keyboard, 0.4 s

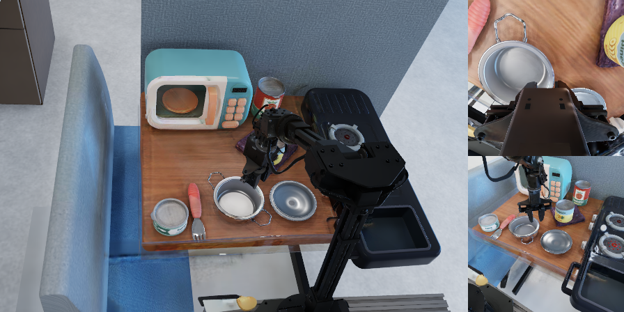R 157 676 525, 0 100 -2, 69 1 72, 20. Camera 743, 13 76 64, 99 -17 0

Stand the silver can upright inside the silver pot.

> a97 f6 s27 q26 j1 z7
